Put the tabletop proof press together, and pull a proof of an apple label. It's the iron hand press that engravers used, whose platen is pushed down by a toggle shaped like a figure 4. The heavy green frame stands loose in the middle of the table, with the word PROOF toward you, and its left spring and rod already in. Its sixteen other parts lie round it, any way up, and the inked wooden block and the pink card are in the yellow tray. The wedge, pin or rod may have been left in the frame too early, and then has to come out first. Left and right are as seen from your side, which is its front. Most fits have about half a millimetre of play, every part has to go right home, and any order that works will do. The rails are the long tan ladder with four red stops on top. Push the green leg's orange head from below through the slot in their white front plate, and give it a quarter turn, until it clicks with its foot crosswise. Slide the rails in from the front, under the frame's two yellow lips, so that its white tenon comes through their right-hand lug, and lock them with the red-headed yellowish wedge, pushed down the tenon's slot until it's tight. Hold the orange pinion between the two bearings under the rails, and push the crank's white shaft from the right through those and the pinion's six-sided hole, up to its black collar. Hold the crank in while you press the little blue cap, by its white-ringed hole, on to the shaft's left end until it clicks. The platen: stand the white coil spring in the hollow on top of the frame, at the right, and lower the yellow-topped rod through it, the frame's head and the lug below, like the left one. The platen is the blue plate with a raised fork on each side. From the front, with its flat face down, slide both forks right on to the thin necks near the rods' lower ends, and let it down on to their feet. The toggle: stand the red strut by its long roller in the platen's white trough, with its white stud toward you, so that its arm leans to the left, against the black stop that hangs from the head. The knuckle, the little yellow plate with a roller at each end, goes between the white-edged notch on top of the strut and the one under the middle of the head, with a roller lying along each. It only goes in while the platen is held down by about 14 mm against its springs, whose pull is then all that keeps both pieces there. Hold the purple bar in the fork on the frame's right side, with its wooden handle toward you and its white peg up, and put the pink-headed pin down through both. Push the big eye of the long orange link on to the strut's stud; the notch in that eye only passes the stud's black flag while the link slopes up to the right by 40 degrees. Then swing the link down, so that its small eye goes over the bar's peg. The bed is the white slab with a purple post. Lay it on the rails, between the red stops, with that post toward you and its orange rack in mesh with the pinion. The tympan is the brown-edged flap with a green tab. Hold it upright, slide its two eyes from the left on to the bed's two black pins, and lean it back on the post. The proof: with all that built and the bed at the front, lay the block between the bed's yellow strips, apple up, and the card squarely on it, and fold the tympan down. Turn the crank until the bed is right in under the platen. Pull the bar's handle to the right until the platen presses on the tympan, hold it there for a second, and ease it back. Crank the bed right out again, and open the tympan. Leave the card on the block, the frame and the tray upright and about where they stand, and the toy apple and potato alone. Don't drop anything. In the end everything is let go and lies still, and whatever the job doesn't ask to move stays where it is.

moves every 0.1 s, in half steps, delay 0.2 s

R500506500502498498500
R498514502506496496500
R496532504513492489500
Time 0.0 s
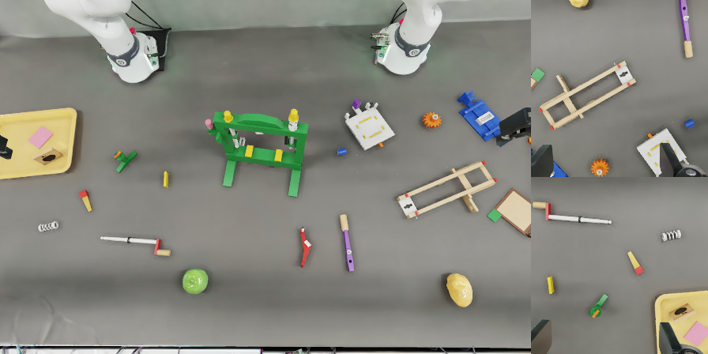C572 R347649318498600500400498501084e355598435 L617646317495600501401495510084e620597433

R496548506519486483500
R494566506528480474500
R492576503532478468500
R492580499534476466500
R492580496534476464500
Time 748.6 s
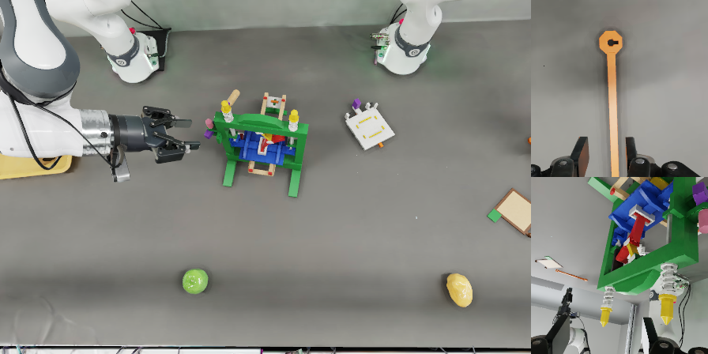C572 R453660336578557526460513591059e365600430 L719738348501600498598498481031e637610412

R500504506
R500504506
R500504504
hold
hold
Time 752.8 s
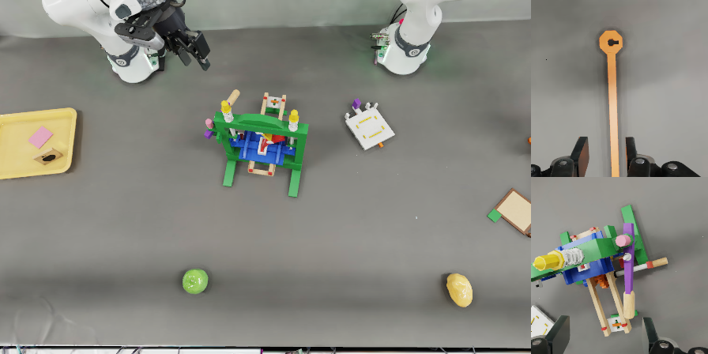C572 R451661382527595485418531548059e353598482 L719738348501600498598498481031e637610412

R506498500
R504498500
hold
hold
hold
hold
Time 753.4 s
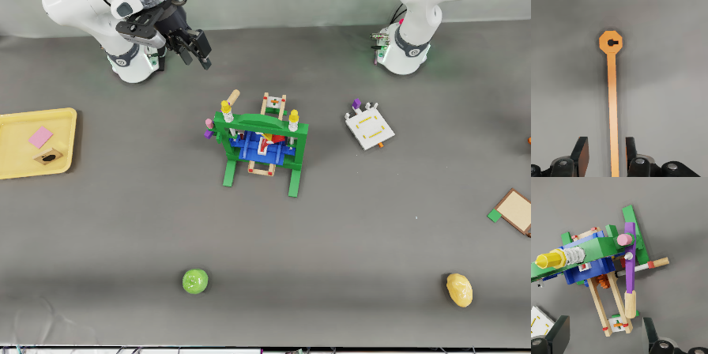C572 R451660382527595484418531548059e353598481 L719738348501600498598498481031e637610412

hold
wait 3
L500510502
L500518502
L502542504
L504564504
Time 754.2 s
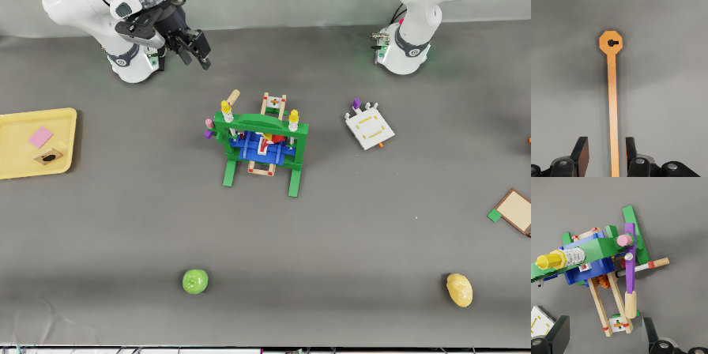C572 R451660382527595484418531548059e353598481 L719738348501600498598498481031e637610412

L504578502
L506582500496502500500
L506574500
L506550496496504502500
L506536494494504502500
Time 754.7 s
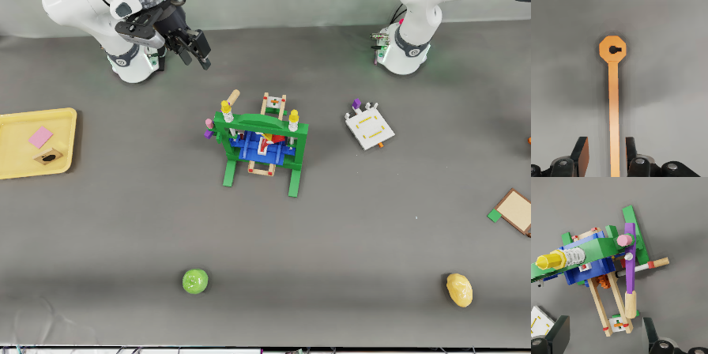C572 R451660382527595484418531548059e353597481 L719749350501600501598499482031e639614407

L507528488492504501500
L507524486492504501500
L507524486492504501500
L507524486492502501500
L509524485492502499500
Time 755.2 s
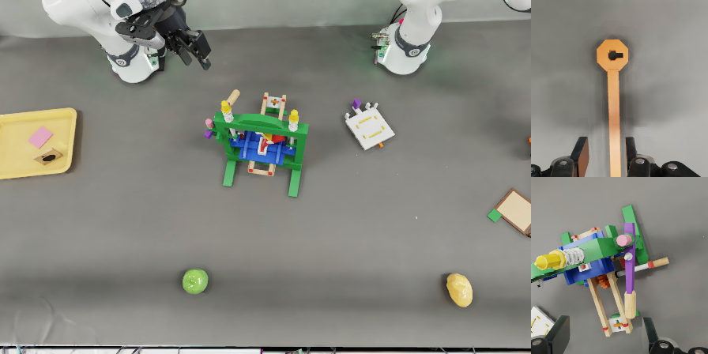C572 R451661382527595484418531548059e353597481 L719756352501600502598499481031e640617404

L509522485492502499500
L507520484492504499500
L507518486492504501500
L507514486492504501500
L507512486492502501500
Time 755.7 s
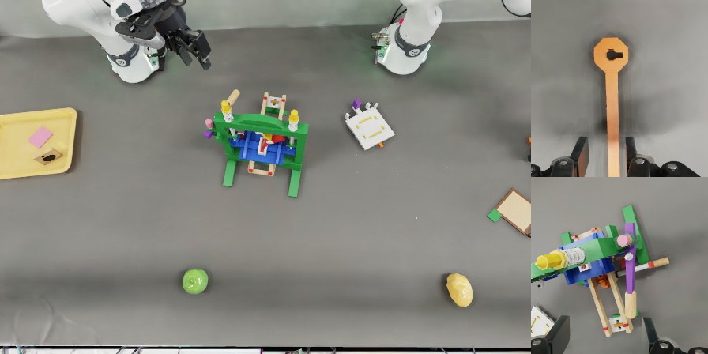C572 R451660382527595484418531548059e353597481 L719759351502600502598499481031e641619403

L507508486492502501500
L507506486492502501500
L507506486492502501500
L505506486492504501500
L505506490494502500500
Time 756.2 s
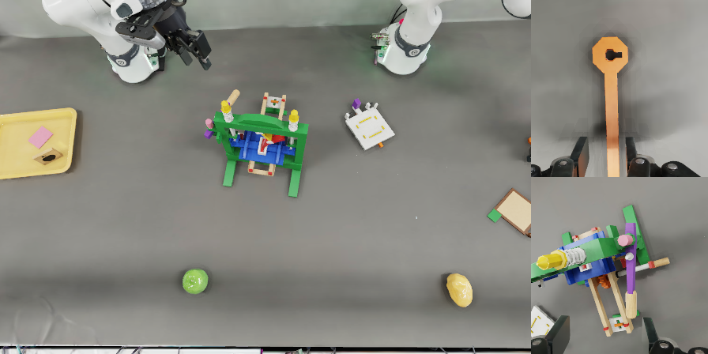C572 R451660382527595484418531548059e353597481 L719760351501600501598499481031e642620402

L504504494
L502502496
hold
hold
hold
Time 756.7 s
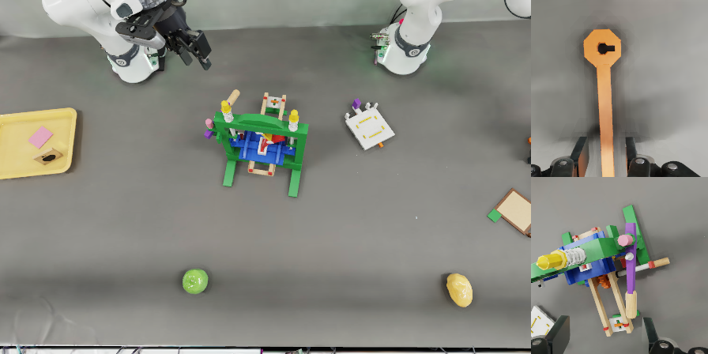C572 R451660382527595484418531548059e353597481 L720761350501600498598499481031e643620402

hold
hold
L498500502500500500468
L498500502500500500468
L498500502500500500469
L498500502502500500485
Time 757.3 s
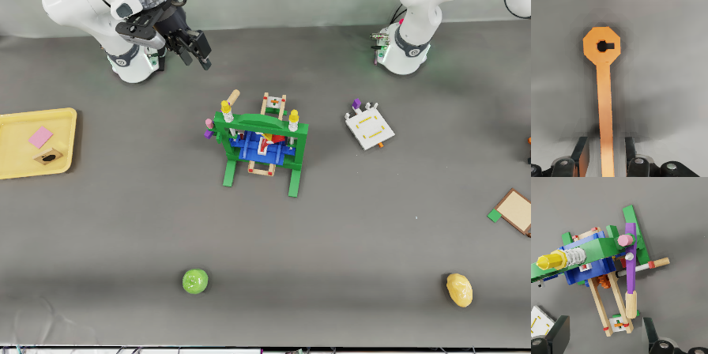C572 R451660382527595484418531548059e353597481 L720761350501600498598499480023e643620402

L498500502502500500491
L498500502502500500491
L498500502502500500491
L498500502
L498500502
L500500502
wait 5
L500492502
L500484502
L498464502
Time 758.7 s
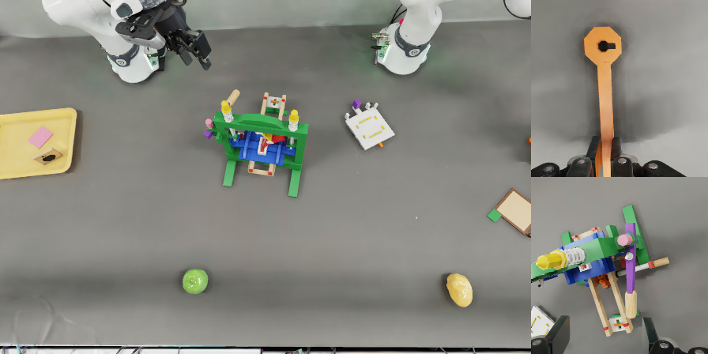C572 R451660382527595485418531548059e353597481 L720761349501600498598498480009e643620402

L498446502500502500490
L486430505502510502490
L471420510502516502490
L453426519504526504490
L436438528506536504490
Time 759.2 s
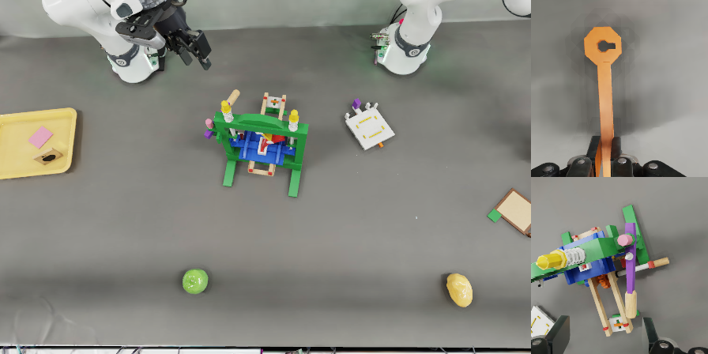C572 R451660382527595485418531548059e353597481 L720756350502600500597498477009e641618403

L421452539508546504490
L413460543508552504490
L411464544508554504490
L411464544508556504490
L413462545506556506490
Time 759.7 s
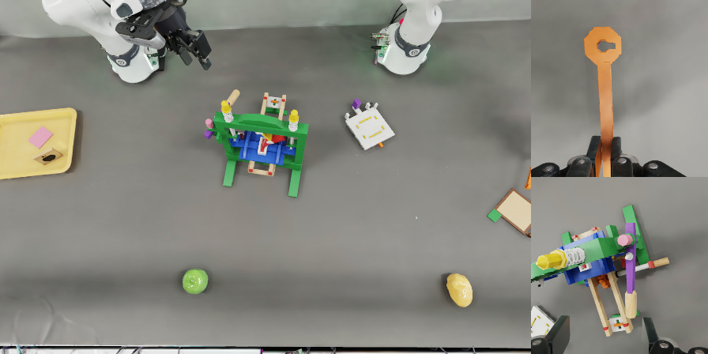C572 R451660382527595485418531548059e353597481 L711749353502600507589501455009e637611410

L415460543506558506490
L417462541506558506490
L420462537508558506490
L420466531508558506490
L422470525508556506490
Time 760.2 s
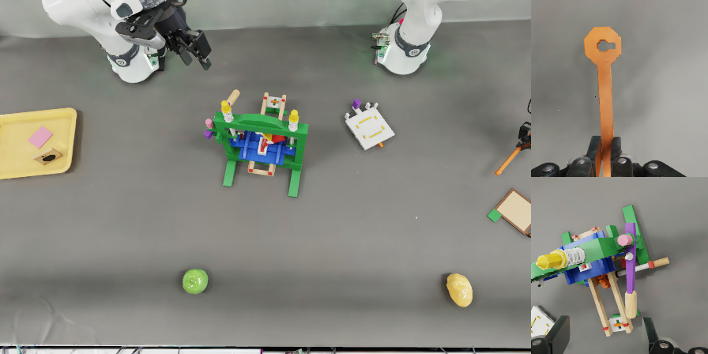C572 R451660382527595485418531548059e353597481 L698745359504599514569507428009e632605417

L425472521508556506490
L425474519508558506490
L425474517508558506490
L423474515508558506490
L425474513508558506490
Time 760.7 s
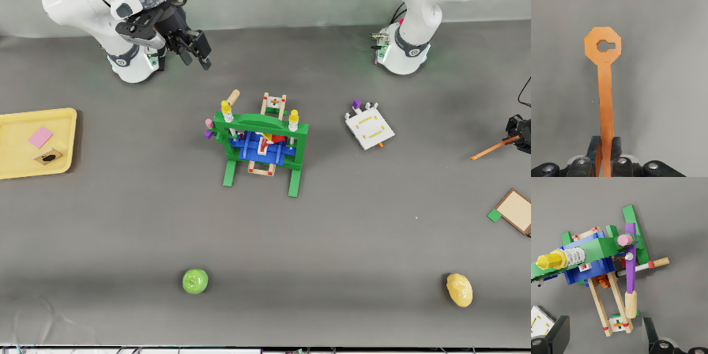C572 R451660382527595485418531548059e353597481 L686743363507598520541516410009e629601424

L425472513508558506490
L427472515508558506490
L429472516508558504490
L431472516510558505490
L433472516510558505490
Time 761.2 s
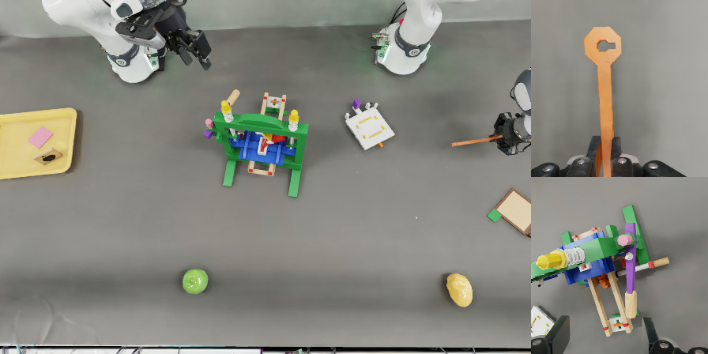C572 R451660382527595485418531548059e353597481 L674742364513596525508525403009e627599428

L435472516510558507490
L437472516512558505490
L439472516512556505490
L439472516512556505490
L439472516512558505490
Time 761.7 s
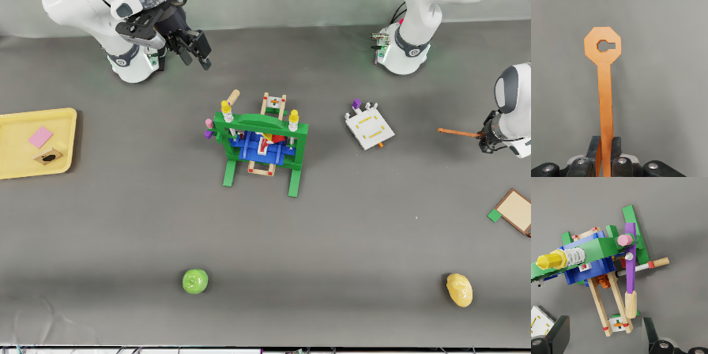C572 R451660382527595485418531548059e353597481 L664740366521593529475534409009e624597432

L441472516512558505490
L441470516512558505490
L443470514512558503490
L445468515512558503490
L447468513514558501490
